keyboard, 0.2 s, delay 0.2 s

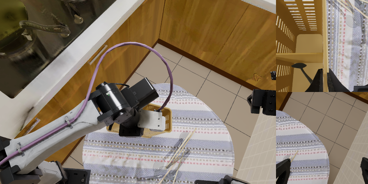R 393 552 211, 6 89 45, 100 -2 -9, 90. L 4 630 151, 27 96 -3, -7 -1 -100, 4. Camera 854, 0 92 40, 100 0 0

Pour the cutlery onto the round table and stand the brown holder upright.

L> a6 r1 s7 k6 q5 l3 x4
